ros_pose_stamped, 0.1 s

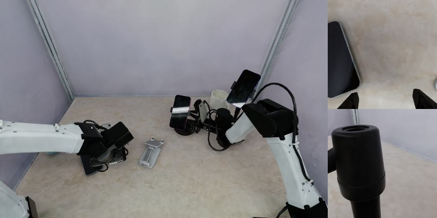R 482 -109 73, 55 83 -5, 83 -56 -1, 66. L 251 211 79, 51 12 -85, 24 -97 0, 66. Camera -161 5 661, 77 0 -64, -1 -100 0
right_pose: {position: {x: 0.4823, y: -0.1088, z: 0.0729}, orientation: {x: -0.641, y: -0.338, z: -0.606, w: 0.329}}
right_gripper: {position: 0.0661}
left_pose: {position: {x: 0.2513, y: 0.2113, z: 0.0786}, orientation: {x: -0.956, y: -0.115, z: -0.270, w: 0.030}}
left_gripper: {position: 0.0663}

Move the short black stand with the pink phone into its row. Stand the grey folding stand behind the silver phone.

right_pose: {position: {x: 0.4824, y: -0.1087, z: 0.0731}, orientation: {x: -0.641, y: -0.338, z: -0.606, w: 0.329}}
right_gripper: {position: 0.0656}
left_pose: {position: {x: 0.2599, y: 0.1420, z: 0.0874}, orientation: {x: -0.975, y: 0.047, z: -0.218, w: 0.001}}
